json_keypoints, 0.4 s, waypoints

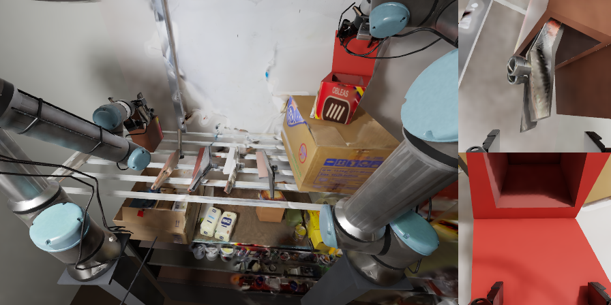R 586 -474 523, 64 -28 -71, 41 91 1, 88. L 564 473 282, 93 21 -30, -28 94 -22, 87. Camera -253 2 679, 76 2 -65, 2 -100 -1
{"right": {"points": [509.1, -440.2, 609.0, 563.9, -523.0, 522.7, 608.1, -424.9, 523.8]}, "left": {"points": [452.5, 447.7, 317.7, 549.6, 522.7, 270.7, 579.3, 422.5, 293.9]}}

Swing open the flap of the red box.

{"right": {"points": [516.4, -443.7, 609.6, 570.6, -526.6, 523.1, 615.0, -428.5, 523.9]}, "left": {"points": [452.6, 447.8, 317.7, 549.6, 523.0, 270.6, 579.4, 422.5, 293.9]}}
